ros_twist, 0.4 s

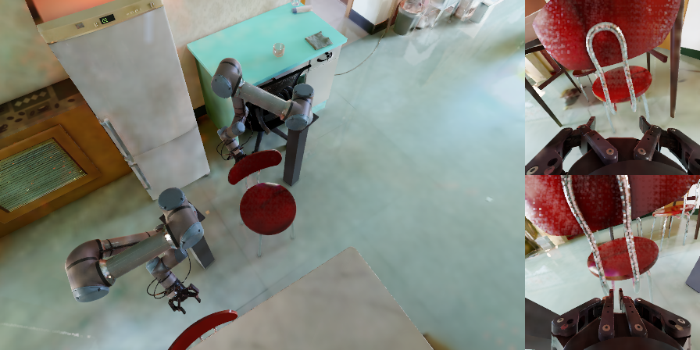R 98 -99 -293, -80 7 -60, 27 93 -25, 12. L -293 688 -248, -81 1 -59, 20 94 -27, 88. Camera -712 618 1455, 35 -37 -86, -72 -69 0

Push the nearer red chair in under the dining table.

right_twist: {linear: {x: 0.000, y: -0.001, z: 0.002}, angular: {x: 0.01, y: 0.00, z: 0.00}}
right_gripper: {position: 0.013}
left_twist: {linear: {x: 0.000, y: 0.001, z: 0.000}, angular: {x: 0.00, y: 0.00, z: 0.00}}
left_gripper: {position: 0.088}
